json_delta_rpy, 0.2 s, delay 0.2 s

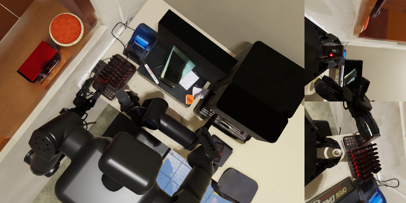R 209 206 34, 14 52 -84, 96 -26 0, 35. L 180 350 108, 98 3 21, 2 -100 6, 49. Camera 212 23 1182, 6 4 -100, 62 -79 0

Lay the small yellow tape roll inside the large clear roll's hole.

{"right": {"position": {"x": 0.1, "y": 0.0, "z": -2.7}, "grip": 0.25}, "left": {"position": {"x": -0.6, "y": -0.6, "z": -1.7}, "grip": 0.29}}
